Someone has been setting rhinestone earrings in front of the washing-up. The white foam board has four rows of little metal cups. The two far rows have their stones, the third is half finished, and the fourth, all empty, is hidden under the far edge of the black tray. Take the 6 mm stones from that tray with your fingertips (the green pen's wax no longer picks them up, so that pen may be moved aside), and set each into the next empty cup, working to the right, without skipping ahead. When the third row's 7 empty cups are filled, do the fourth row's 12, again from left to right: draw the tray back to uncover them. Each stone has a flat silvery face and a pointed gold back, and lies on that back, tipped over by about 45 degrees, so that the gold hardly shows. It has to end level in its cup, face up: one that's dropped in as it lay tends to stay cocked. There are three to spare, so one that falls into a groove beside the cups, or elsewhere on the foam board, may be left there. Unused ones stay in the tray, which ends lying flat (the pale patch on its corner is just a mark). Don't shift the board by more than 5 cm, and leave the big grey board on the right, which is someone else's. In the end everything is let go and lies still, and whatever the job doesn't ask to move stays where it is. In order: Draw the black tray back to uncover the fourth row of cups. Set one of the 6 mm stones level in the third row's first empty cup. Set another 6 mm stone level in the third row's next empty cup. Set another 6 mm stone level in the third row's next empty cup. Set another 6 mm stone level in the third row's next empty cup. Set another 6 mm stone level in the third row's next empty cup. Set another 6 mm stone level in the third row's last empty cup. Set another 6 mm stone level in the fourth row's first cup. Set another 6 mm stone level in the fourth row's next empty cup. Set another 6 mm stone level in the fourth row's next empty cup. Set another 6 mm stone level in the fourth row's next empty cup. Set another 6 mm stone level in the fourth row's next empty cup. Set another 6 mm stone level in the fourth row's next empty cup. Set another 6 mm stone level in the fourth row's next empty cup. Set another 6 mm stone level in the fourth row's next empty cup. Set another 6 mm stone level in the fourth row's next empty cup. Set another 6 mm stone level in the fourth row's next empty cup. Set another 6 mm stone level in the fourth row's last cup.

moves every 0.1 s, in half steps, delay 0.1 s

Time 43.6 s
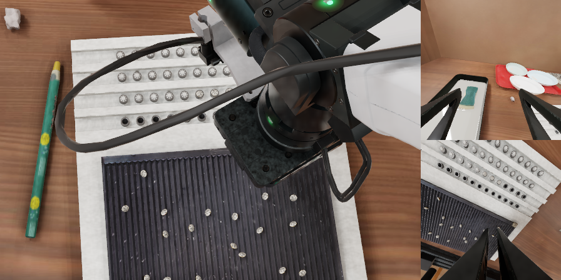C571 R525669306498600503585500553014 L436638314496508600599487506096

R522510442492490495500
R520510449494492498500
R517510455494492498500
R515512459494492498500
R515516459492492495500
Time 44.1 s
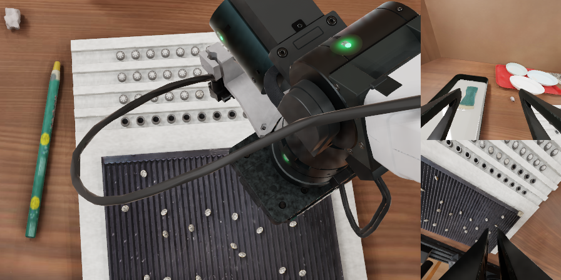C571 R527669300499600501583500556014 L436638314496508600599487506096

R515518461492492495500
R515518461492492495500
R515516465494492498500
R512512469494494498500
R512508473494494498500
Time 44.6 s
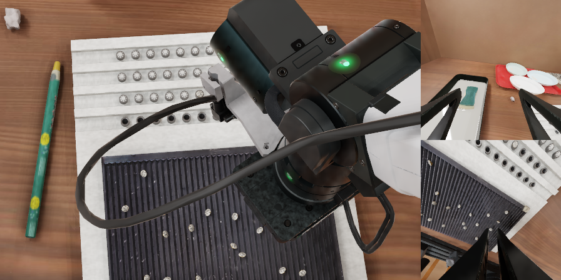C571 R528671297501600499582500557014 L436638314496508600599487506096

R510508475496494498500
R508508477496494500500
R510508477496496498500
R507506483
R503504490
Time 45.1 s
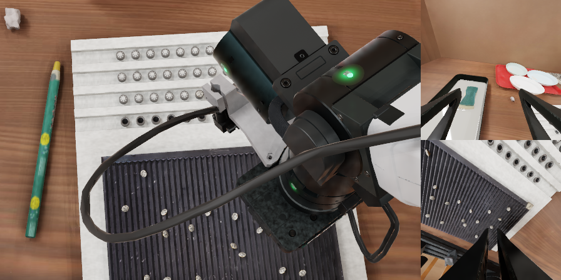C571 R529671295501600498581500559014 L436638314496508600599487506096

R502502494
hold
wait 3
R500508498
R500514498
R500518498
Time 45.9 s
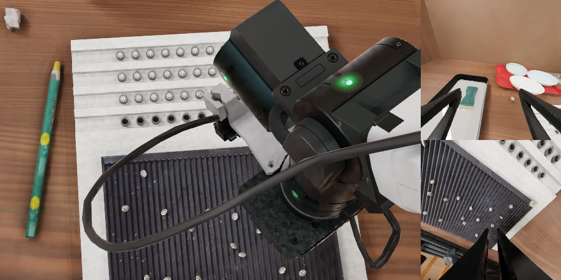C571 R530672293502600497581500559014 L436638314496508600599487506096

R498520504
R498520504
R498522502
R498520502
R498516502
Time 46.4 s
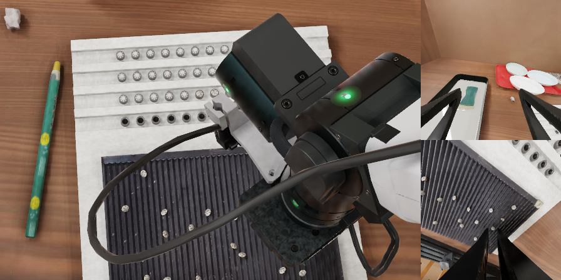C571 R530675293501600498580500560014 L436638314496508600599487506096

R500514502
R500512502
R500512502
R498510504
R498510504
R500508502
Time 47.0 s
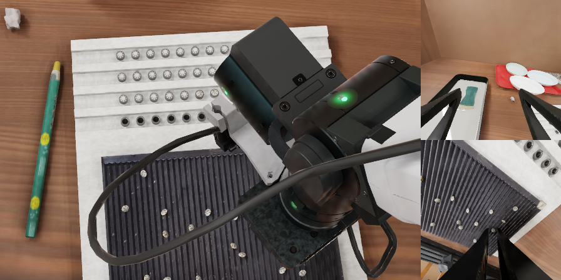C571 R530676293502600498580500560014 L436638314496508600599487506096

R498502504
hold
hold
R500500502498500500491
R500500502498500500491
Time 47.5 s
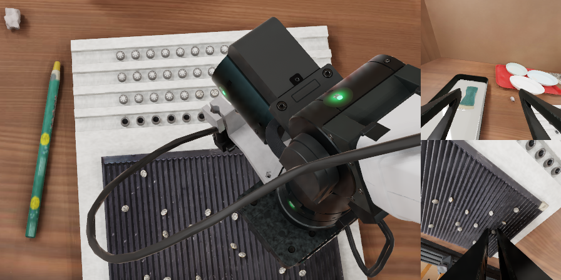C571 R530677293501600497580501560011 L436638314496508600599487506096

R502500504
R504500504
R502500504
R502500504
R502488506508496503500
R503476508514492507500
R496464528525484516500
R491456545532478524500
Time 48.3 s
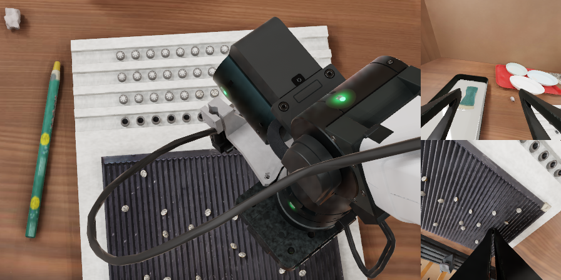C571 R529675293498600499579502561004 L436638314496508600599487506096

R487462567532476526500
R488474573528476524500
R490482557521478518500
R486490557519476517500
R481496565518474521500
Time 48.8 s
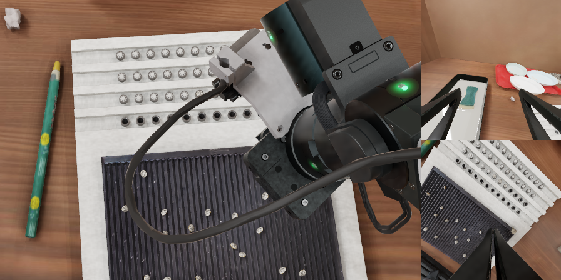C571 R525670308481596519572500570004 L436638314496508600599487506096

R484498559515478519500
R482502549513478519500
R481502545513480519500
R483504541511482517500
R488504531509484515500
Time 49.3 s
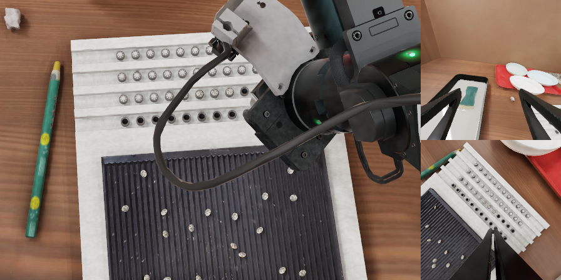C571 R522672320467591526564501577004 L436638314496508600599487506096

R488502525507488513500
R493496519507490511500
R495502512505492510500
R497504508507492511500
R500512502505492510500
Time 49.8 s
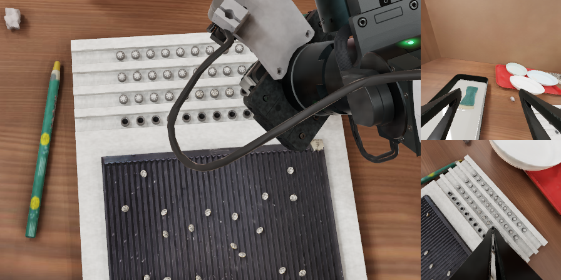C571 R519673325459587529559501581004 L436638314496508600599487506096

R502518494503490510500
R502518496503490510500
R502512494501492508500
R500506494500496504500
R502500494
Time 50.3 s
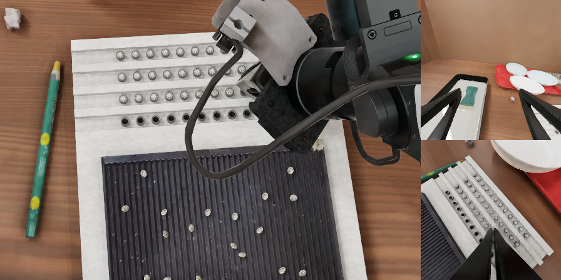C571 R519676326454583530555501583004 L436638314496508600599487506096

R502500496
R502500496
R502500496
R502498498
hold
hold
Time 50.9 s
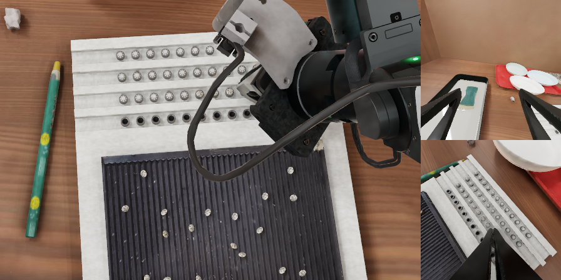C571 R519676325453583529555502584004 L436638314496508600599487506096

hold
hold
hold
R500498500500500500510
R500498500500500500510
R500498500500500500506
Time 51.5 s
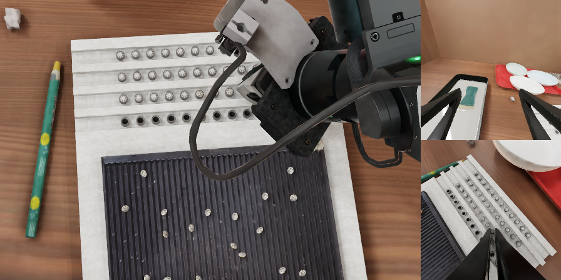C571 R519676325453583529555502584011 L436638314496508600599487506096

hold
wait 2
R498486498502492502500
R498474494502486504500
R492464479506476506500
R482454471509468509500
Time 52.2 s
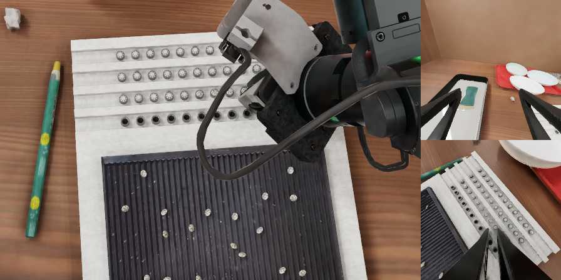C571 R520676323452584525552504585014 L436638314496508600599487506096

R474456452511464511500
R471468434511464513500
R473482436507470511500
R472494426503470508500
R470498424501470508500
